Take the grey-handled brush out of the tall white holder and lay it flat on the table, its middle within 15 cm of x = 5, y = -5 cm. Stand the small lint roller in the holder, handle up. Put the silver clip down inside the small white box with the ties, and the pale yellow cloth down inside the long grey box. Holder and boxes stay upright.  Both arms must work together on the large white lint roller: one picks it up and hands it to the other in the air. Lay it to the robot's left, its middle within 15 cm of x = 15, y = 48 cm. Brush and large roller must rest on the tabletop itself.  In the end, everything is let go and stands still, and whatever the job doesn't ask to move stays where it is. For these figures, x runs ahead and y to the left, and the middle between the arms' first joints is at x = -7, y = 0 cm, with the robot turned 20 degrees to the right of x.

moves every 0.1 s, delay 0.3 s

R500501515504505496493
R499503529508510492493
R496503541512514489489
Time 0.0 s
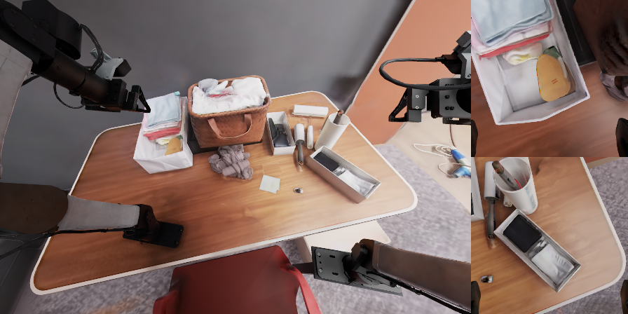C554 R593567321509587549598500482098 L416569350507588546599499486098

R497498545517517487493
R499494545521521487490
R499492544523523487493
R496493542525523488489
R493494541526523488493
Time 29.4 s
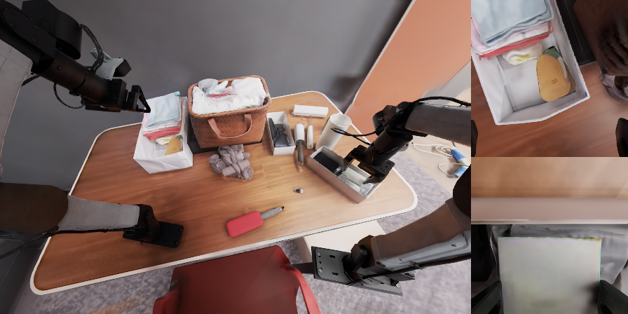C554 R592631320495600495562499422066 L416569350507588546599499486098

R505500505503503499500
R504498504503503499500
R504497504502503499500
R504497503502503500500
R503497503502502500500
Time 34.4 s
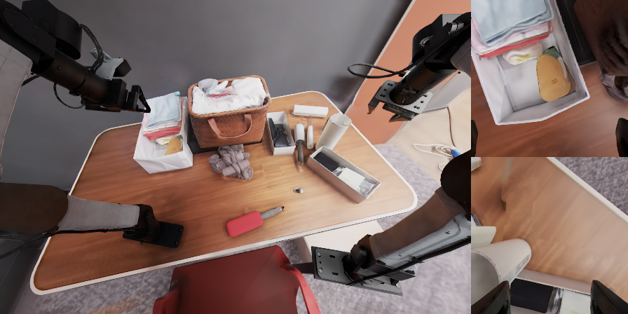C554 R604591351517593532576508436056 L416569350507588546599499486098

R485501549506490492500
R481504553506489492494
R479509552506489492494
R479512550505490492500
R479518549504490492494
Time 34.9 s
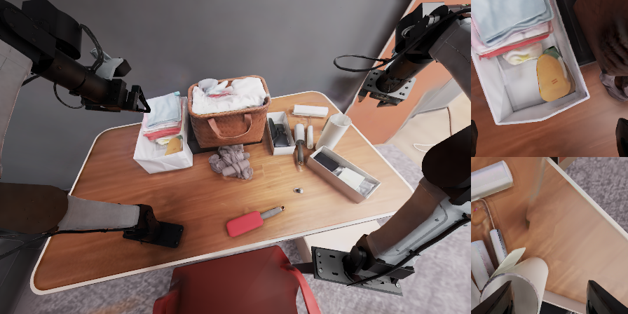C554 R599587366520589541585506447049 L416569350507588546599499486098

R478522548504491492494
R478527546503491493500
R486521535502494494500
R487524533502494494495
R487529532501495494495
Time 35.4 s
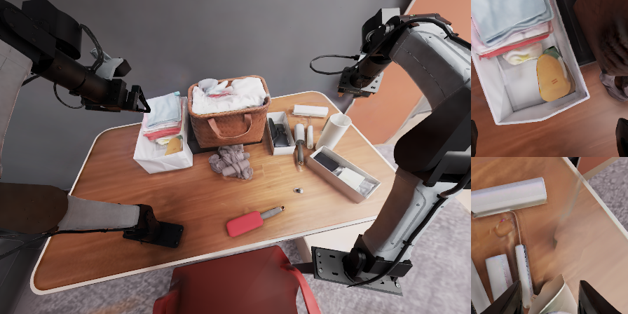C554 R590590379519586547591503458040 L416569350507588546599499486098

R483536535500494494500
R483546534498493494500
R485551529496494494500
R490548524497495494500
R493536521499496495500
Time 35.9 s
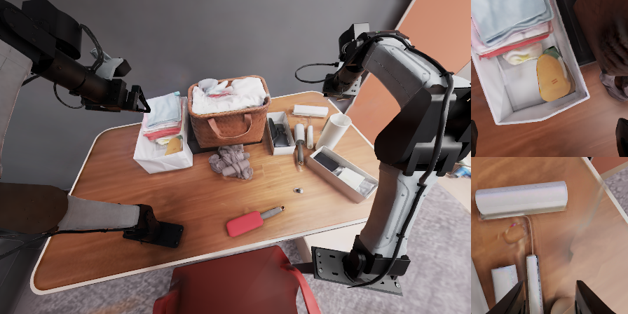C554 R583600389519586547594498466035 L416569350507588546599499486098

R494531518500497495492
R494530516499497495492
R493533515498497496500
R493534513498497496500
R494530512499498497500
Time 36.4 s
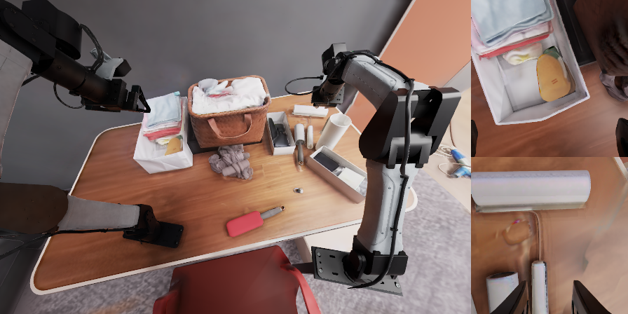C554 R580612394520588544595493471029 L416569350507588546599499486098

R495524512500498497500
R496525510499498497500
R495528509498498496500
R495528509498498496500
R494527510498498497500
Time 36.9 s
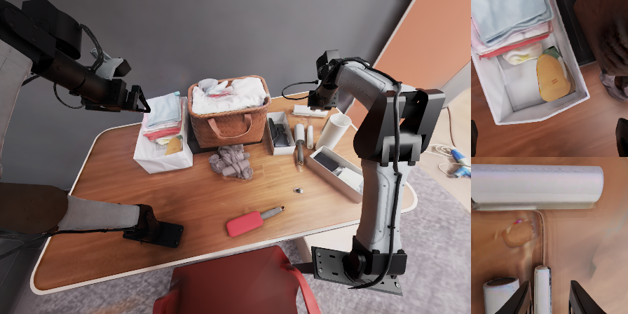C554 R579617395520588542596491473027 L416569350507588546599499486098

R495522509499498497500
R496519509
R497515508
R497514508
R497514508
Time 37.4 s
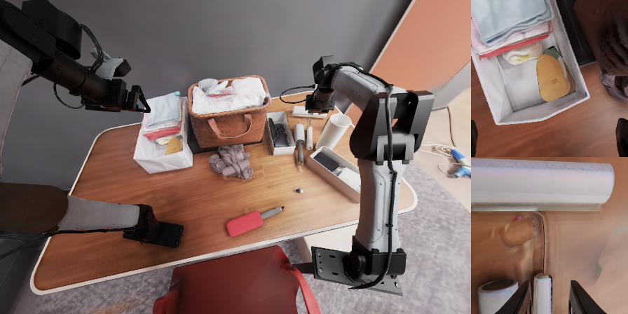C554 R578622396521589540596489475027 L416569350507588546599499486098

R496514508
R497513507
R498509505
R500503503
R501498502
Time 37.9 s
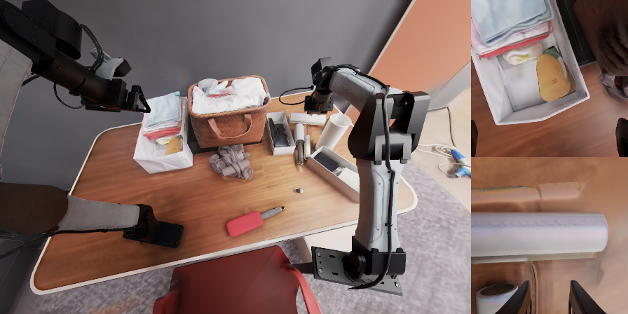C554 R577624397522589540596488475027 L416569350507588546599499486098

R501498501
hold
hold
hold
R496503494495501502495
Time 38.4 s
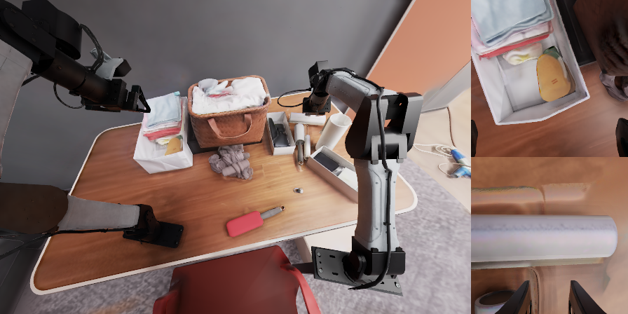C554 R577626398522589540596487476027 L416569350507588546599499486098

R492508488489501503495
R489518484484501504494
R487531477480501505500
R490541476482501505500
R495541478486501504500
R497531484491502504500
R499525491495502503500
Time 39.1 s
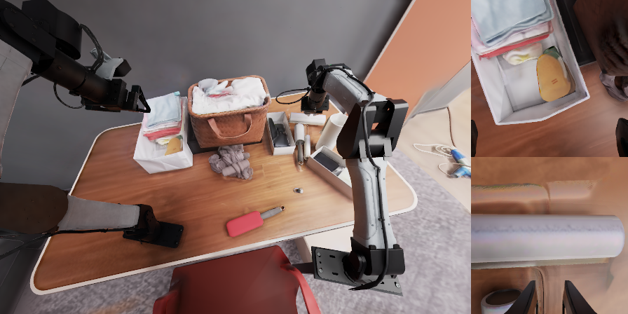C554 R575628398521592534596486477020 L416569350507588546599499486098

R500520496497502503500
R501522496497502503500
R501522496497502503500
R501523495497501503500
R501523494497501503500
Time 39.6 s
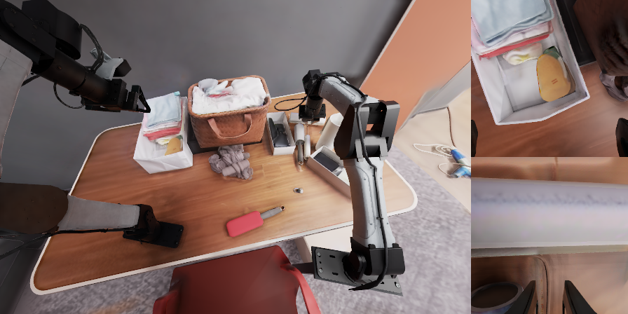C554 R575635395520594526596485478020 L416569350507588546599499486098

R501522494497501502500
R501519495497501502500
R501514496497501502500
R501513495497501502500
R501512494497501502500
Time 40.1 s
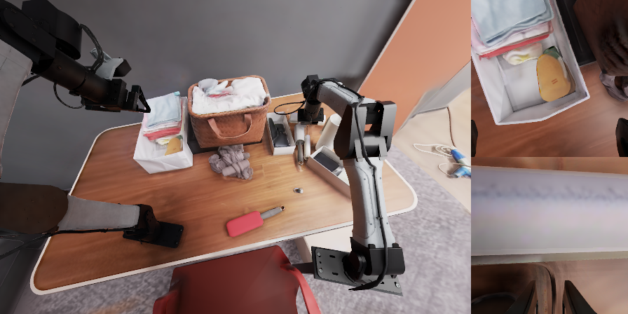C554 R575640395520594526597486478020 L416569350507588546599499486098

R501509495497501502500
R501509494497501502500
R501510493497501502500
R501509494497501502500
R502508494497501502500
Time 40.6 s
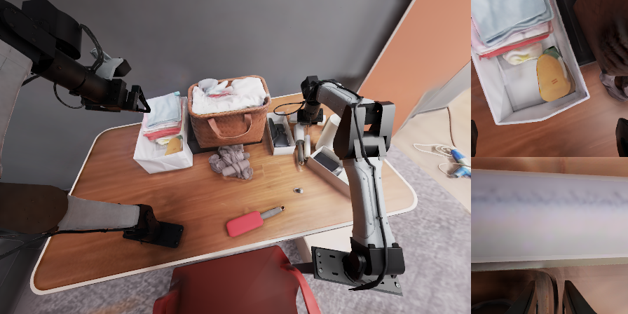C554 R574641396520594527597486478019 L416569350507588546599499486098

R502504497
R501502497
R500501498
hold
hold
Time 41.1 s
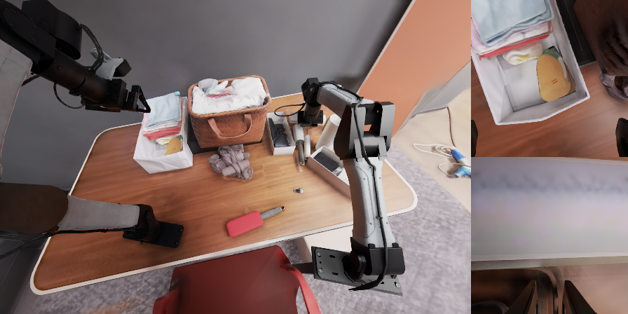C554 R575644395518595525597487478019 L416569350507588546599499486098

hold
hold
R500498501
R500498501
R500498501501500499480
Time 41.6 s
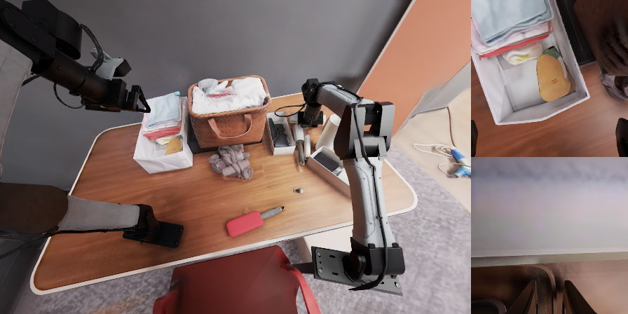C554 R575644394518596523597487478019 L416569350507588546599499486098

R500498501501500499480
R500498501501500500495
R500498501
hold
R499498501
R504485508504500500497 L511500501503504496500
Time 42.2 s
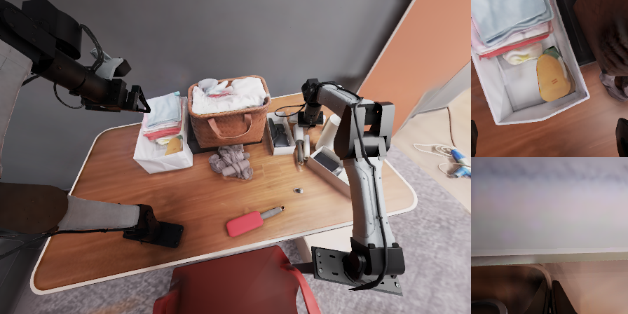C554 R575644394518596523597487478003 L416569350507588546599499486098

R508473515508500500497 L522499502507508493500
R508471516509500500497 L522499502507507493500
R510461522512500500497 L527496502509509491500
R511453525514499500497 L530494503511511490500
R509453525514499500497 L527496503509510490500
R502449521515496502497 L529493502510510490494
R495448515514494504497 L530492503511511489494
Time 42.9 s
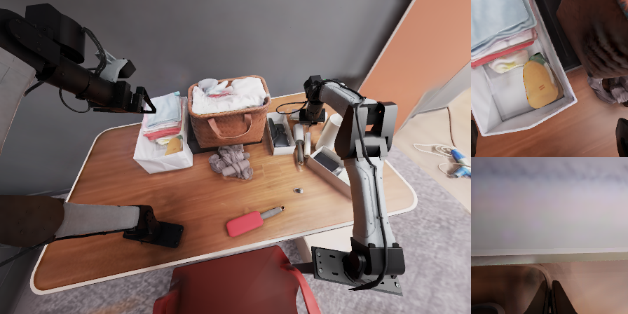C554 R577640397518594527596488476004 L421569350516585550598494479098

R492448513514493505497 L528493502509510490500
R486434511517492507497 L530492502510511489500
R481426508519490508497 L532490503511511488500
R482430507518491507497 L529492502510510489500
R479431505519489508497 L529489502510510489495
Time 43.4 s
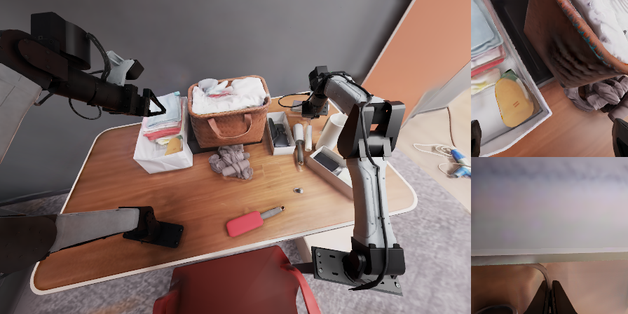C554 R577634400514593535597494477004 L430569349529579554594487468093

R476433503519488508497 L531488502511511488495
R477441500517489507497 L529490501510510489500
R475436501519489508497 L528489500510510489500
R471432501521488508497 L528487500510510489500
R468431499522487508497 L528487499510510489500
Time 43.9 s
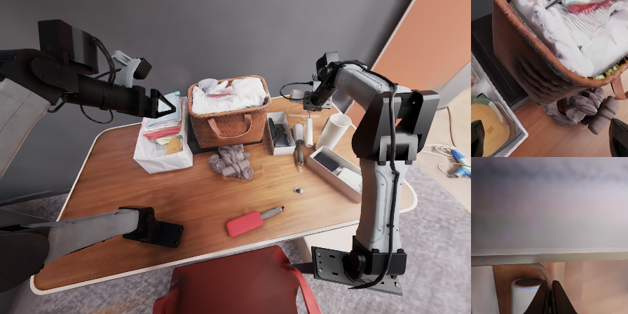C554 R571620398502589545599505485004 L439568349544569557588481456089

R465428497523486508497 L528487498510511489495
R464427495525485509497 L528487498510511488495
R464428493525485509497 L528486498510511488500
R464429491525485509497 L529486496510511488500
R463428490526485508497 L529485495510511488500
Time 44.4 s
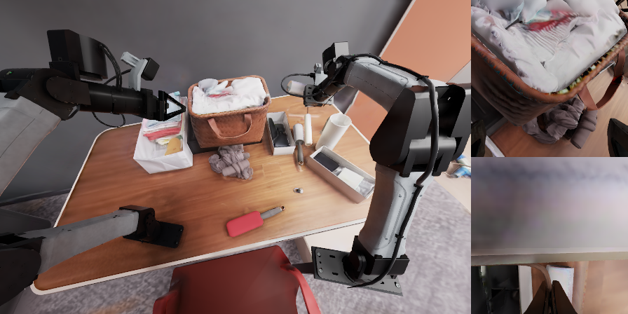C554 R564608394489584554599516495004 L449567348557559557580476444086

R463429489526484508497 L528485495510511488500
R462430486526484508497 L527484494510512488495
R463431485527484508497 L526485493510512488495
R464432483527485507497 L526485492510512488500
R463433481527484507497 L526485490510512488500
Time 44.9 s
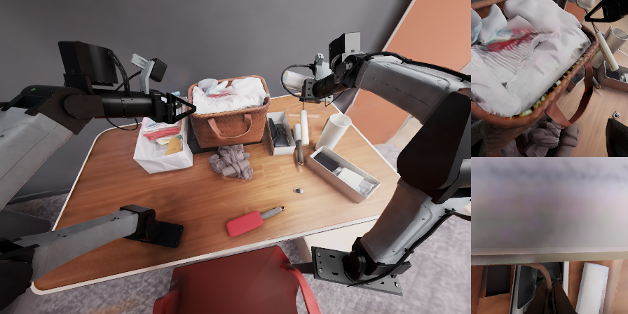C554 R553595386473572564596526511004 L458566347570547554569473433084

R463432479527484507497 L525484490510512488500
R463434478527484508497 L524484489510512488500
R463435475527484508497 L523485488510513488495
R463436473528485508497 L523486487510513488495
R464437472527485508497 L522486486510513488500
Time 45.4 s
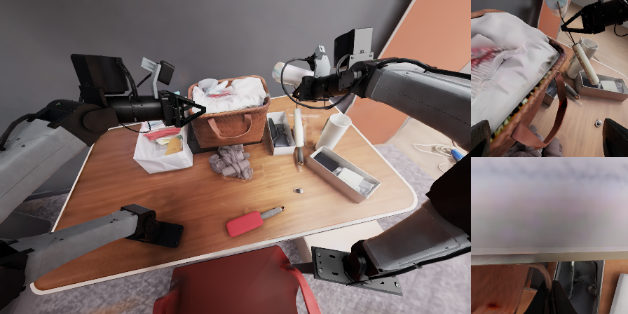C554 R541583377457557570590531530004 L468565344582533546555471422080

R465437471528485508497 L521486484510513489500
R467437469528485509497 L520486483510514489500
R468439468527486509497 L519487483510513489500
R468439465527485509497 L517490482510514489494
R467439464527485509497 L516493481510514490495
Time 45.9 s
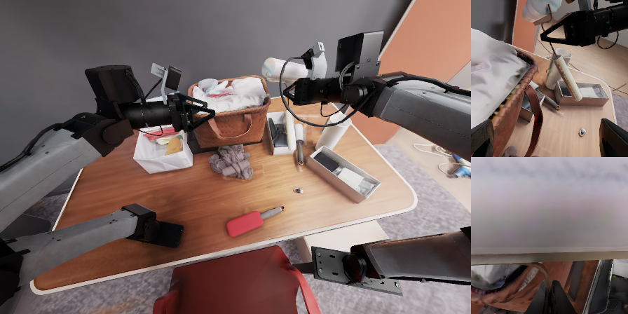C554 R530573366442541571582531549004 L476564340591520536540471413075

R469441463526486509497 L515493481510514490500
R470443460526486510497 L515495480510514490500
R472444458526486510497 L514497479509514491500
R474446457526486511497 L512499479509514491500
R475445456526486511497 L510500478510514491494
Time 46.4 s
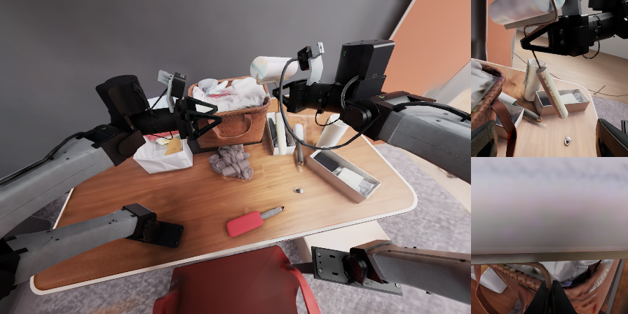C554 R519565354430524567571527565004 L482565334597508522524475406070

R476446454526486512497 L508502478510514492494
R477447454525487512497 L507503477510514492500
R479448452525487512497 L505505476511514493500
R482448451524487513497 L503507475511514493500
R485451452523488513497 L502507477511513494500
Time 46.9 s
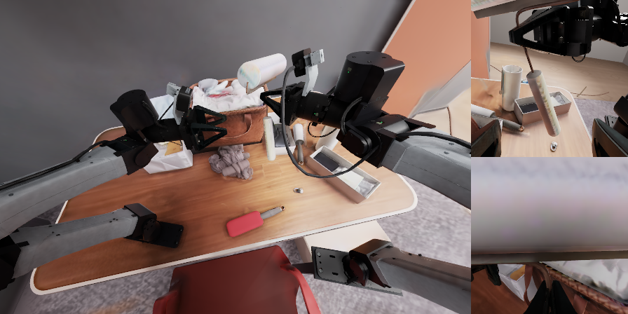C554 R510559342419509559559522578004 L486568329600500509509480402065

R491455462520491511497 L501503481509510495500
R494458466518492511497 L500502482509509495495
R497461469517494510497 L499503483508508496495
R498465469515494510497 L499506484506507497500
R499466470515494509497 L499505486505506498500
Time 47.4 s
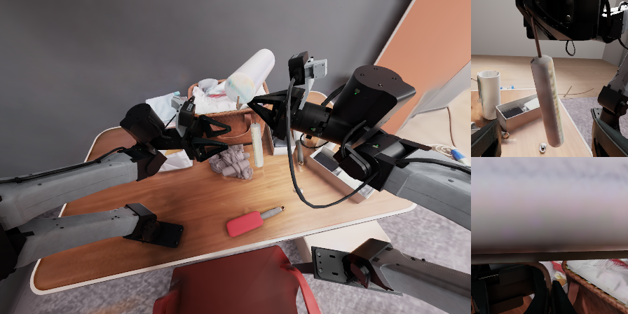C554 R501551327411492545544513589004 L488572321600494494493489401064

R501467474514495509497 L499504488505506498500
R501468476513496508497 L499504490504505498500
R501470477512496508497 L500505491503504499500
R501471478512496508497 L499505491502504499500
R502472478511496508497 L499504491502504499500
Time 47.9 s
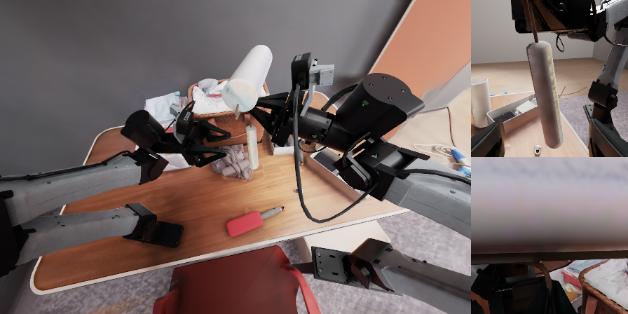C554 R499548320409485539537509592004 L487574317599492486485496401060

R502472479511497507497 L499505491502504499500
R503472481511497507497 L500504493501503499500
R504473484510498506497 L500502495
R505475487509499506497 L501502496
R505477487509499506497 L501502496
